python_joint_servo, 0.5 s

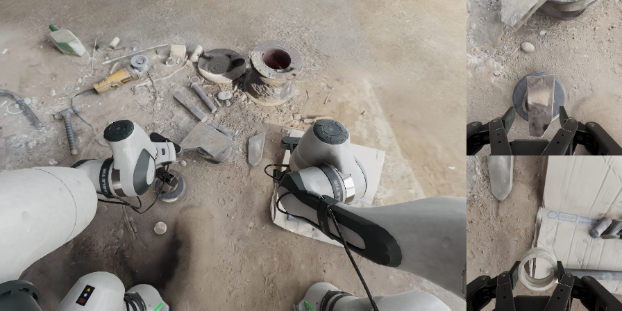R joints 24 -14 -8 -155 -3 141 24, 378 -195 166, 0 1 -100, -12 -99 -1, 59. L joints 72 -5 -80 -152 -14 151 35, 420 254 115, 1 -3 -100, -53 -85 2, 71. Camera 150 3 893, 42 -1 -91, -1 -100 0
right.servo_j([0.423, -0.250, -0.144, -2.714, -0.046, 2.462, 0.423])
right.gripper.move(0.059)
left.servo_j([1.250, -0.094, -1.396, -2.656, -0.237, 2.634, 0.608])
left.gripper.move(0.071)

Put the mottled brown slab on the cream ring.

right.servo_j([0.480, -0.186, -0.090, -2.652, -0.015, 2.463, 0.507])
right.gripper.move(0.019)
left.servo_j([1.078, -0.376, -0.996, -2.657, -0.477, 2.391, 0.838])
left.gripper.move(0.089)
